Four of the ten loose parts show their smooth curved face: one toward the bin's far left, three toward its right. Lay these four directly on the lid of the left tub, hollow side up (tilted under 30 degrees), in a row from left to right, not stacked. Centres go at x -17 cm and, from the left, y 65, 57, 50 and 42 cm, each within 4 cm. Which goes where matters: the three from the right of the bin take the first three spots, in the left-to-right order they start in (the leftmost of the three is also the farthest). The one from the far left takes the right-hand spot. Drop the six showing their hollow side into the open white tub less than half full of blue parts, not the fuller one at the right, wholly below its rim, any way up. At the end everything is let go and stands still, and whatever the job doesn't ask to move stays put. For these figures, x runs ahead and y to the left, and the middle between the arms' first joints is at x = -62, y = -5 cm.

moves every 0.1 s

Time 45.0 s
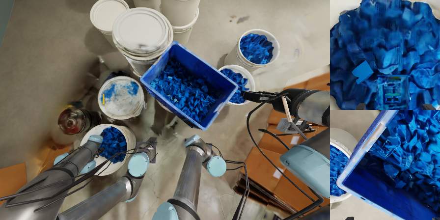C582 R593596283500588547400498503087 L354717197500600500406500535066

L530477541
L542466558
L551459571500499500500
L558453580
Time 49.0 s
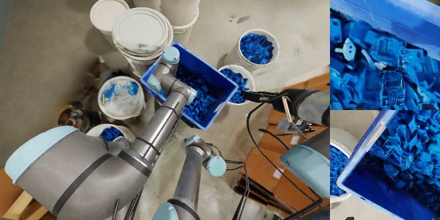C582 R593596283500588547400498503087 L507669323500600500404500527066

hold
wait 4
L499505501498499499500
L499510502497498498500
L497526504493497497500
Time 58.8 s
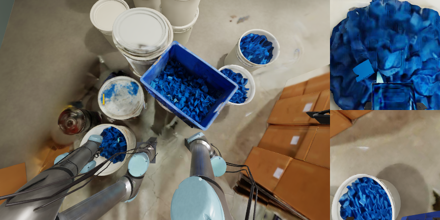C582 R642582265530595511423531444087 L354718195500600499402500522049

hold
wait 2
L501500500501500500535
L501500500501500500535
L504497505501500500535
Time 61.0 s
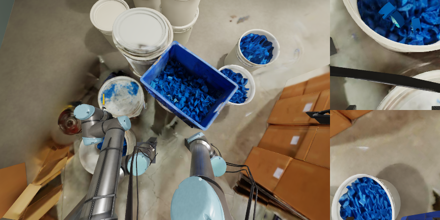C582 R642582265529595511423531444087 L404683258495599491408499539084

L596449547496507503500
L601450535497507503500
L604450526497507502500
L607451518497507502500
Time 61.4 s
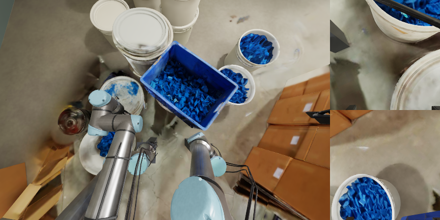C582 R642582265529595511423531444087 L428671268492599488411498545084

L609451513497507502500
L610452511496507502500
L610453509496507502500
L611457509496507502500
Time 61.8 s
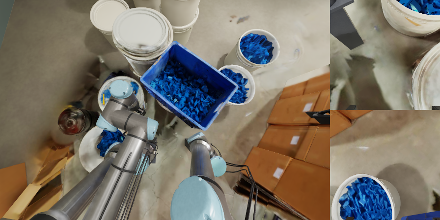C582 R642582265529595511423531444087 L454660272490598486413499550084

L612460508497506502500
L614465508497506502500
L615468508497507502500
L617474509496507502500
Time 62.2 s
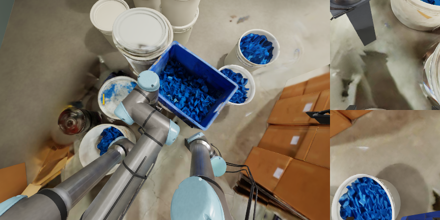C582 R642582265529595511423531444087 L481651275488598484416499554084

L618478509496507502500
L619483509496507502500
L619487509496507502500
L619492509496507502500
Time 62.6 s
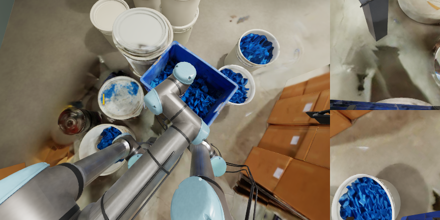C582 R642582265529595511423531444087 L509646277486597481419500559084

L619497508496507502500
L616511506496507503500
L612524504497507503500
L582544499498505502500
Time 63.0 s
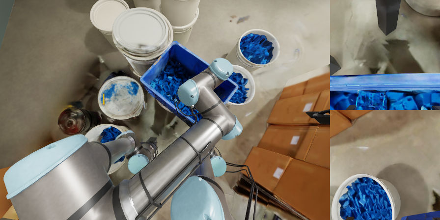C582 R642582265529595511423531444087 L536648279483596479423500564084

L554560494498504501500
L529558493
L512552492
L503536494
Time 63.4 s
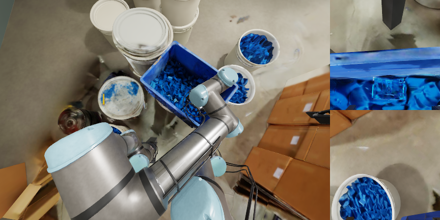C582 R642582265529595511423531444087 L547661278482596478425501566084

L500523496
L499513497
L499507498
L499504499
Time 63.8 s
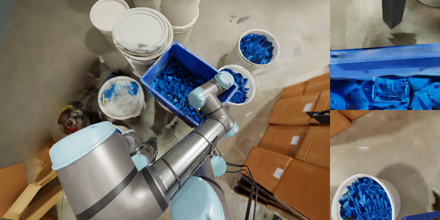C582 R642582265529595511423531444087 L547665278482596478425501566084

L500502499
hold
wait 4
L498506499
L497512498499500499500
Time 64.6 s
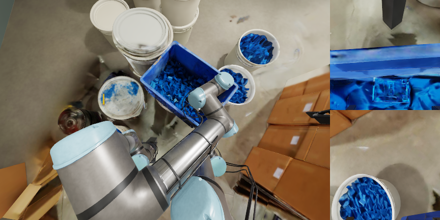C582 R642582265529595511423531444087 L546665277481596478425501566084

L493530494498500498500
L490546491497500496500
L488559487497500496500
L487567485497499497500
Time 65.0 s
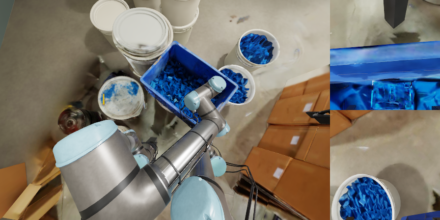C582 R642582265529595511423531444087 L545675275483596476425503566084

L489560486
L491550488
L494534492
L496520495
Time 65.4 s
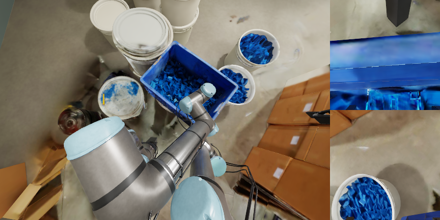C582 R642582265529595511423531444087 L542688272485596475424505565084

L498511497
L499505498
L500502499
hold
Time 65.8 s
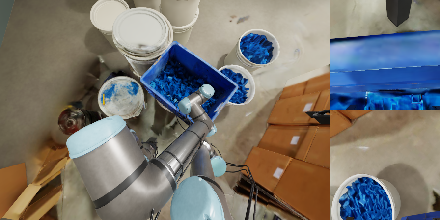C582 R642582265529595511423531444087 L542689272485595475424505565084

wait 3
L500501500
L499503500
L499504499
L499505499
L499506499
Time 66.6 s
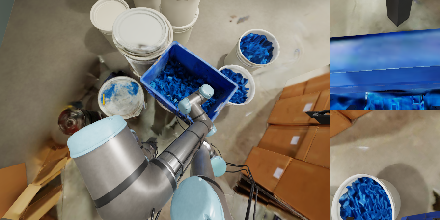C582 R642582265529595511423531444087 L542690272485596475424506565084

L499506499
L499506499
L499506499
L499505499
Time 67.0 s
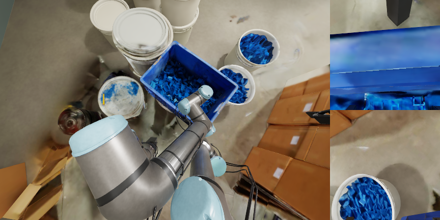C582 R642582265529595511423531444087 L542692271485596475424506565084

L499503499
L499502499
hold
L500500500500500500471
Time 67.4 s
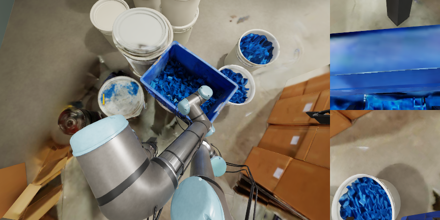C582 R642582265529595511423531444087 L541692271485596474424506565084

L500500500500500500471
L500499500500500500471
hold
L500499500500500500480
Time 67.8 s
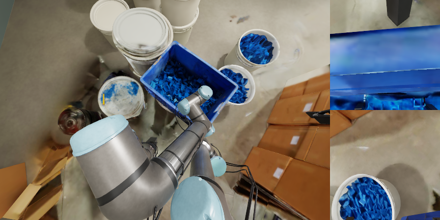C582 R642582265529595511423531444087 L541692271485596474424506565068

L500499500500500500487
L500499500500500500487
L500499500500500500487
L501492502
L502485503
L504464507
L507445511
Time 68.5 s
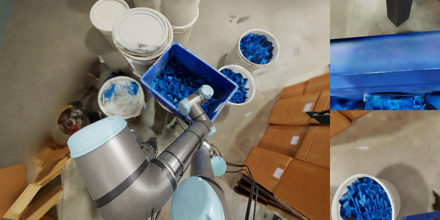C582 R642582265529595511423531444087 L542689271485595474424505565067

L508422516
L509404519
L496394519501500499490
L483389519
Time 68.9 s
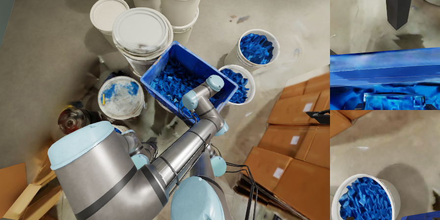C582 R642582265529595511423531444087 L543669275485595474424506565067

L454404513503499499490
L430421508503499499490
L408447502504498498490
L394468497504498498490
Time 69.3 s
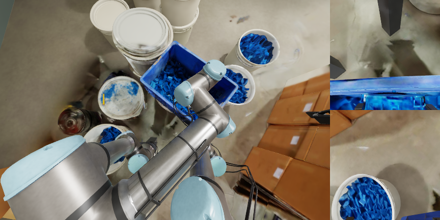C582 R642582265529595511423531444087 L529649278486596476424505565067

L385487493504498498490
L381499490504498498490
L380509489504498498490
L380515488504497498490
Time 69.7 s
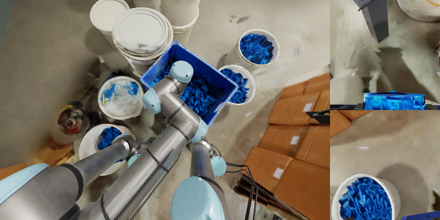C582 R642582265529595511423531444087 L501647276488597479423504563067

L381522488504497498490
L381527488504497498490
L383533488504497499490
L384537488504498499490
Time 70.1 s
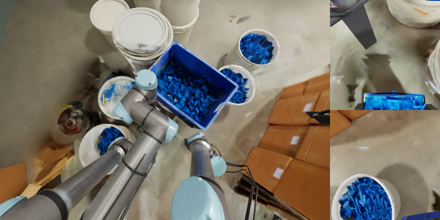C582 R642582265529595511423531444087 L473653274490598482421504562067

L385541487504498499490
L386543487504498498490
L387545487504498498490
L387546486504498498490
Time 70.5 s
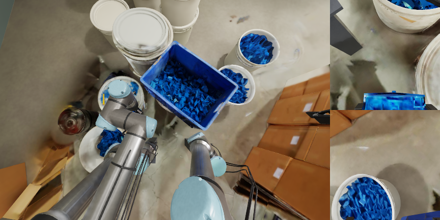C582 R642582265529595511423531444087 L446664271492599485420503560067

L389547482504497499490
L390548477504497499490
L393549467504497499490
L396550458504497498490
